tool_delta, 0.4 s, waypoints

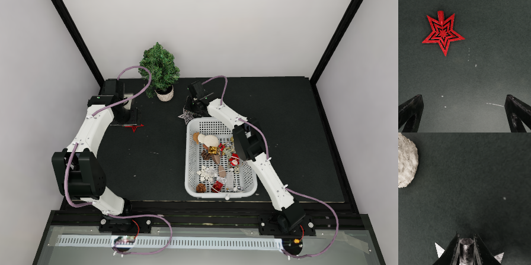R -81 910 724, -41 77 49, 87 50 -6, 12. L -311 775 558, 1 92 39, 100 -1 -1, 72. Camera 941, -3 84 54, 100 4 0

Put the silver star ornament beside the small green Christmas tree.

R506505500498503500488 L500500500500500500499
